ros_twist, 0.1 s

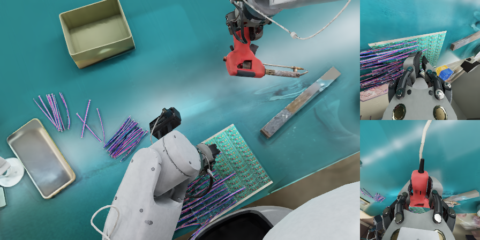R 509 -173 92, 19 4 -98, -34 -93 -11, 39. L 279 26 46, 4 -42 -91, 8 -90 42, 0. Camera 175 149 850, 25 -12 -96, -44 -90 0

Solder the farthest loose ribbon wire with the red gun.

right_twist: {linear: {x: -0.010, y: 0.018, z: 0.051}, angular: {x: 0.20, y: -0.16, z: -0.56}}
right_gripper: {position: 0.000}
left_twist: {linear: {x: 0.004, y: -0.006, z: -0.019}, angular: {x: 0.00, y: 0.00, z: 0.00}}
left_gripper: {position: 0.000}
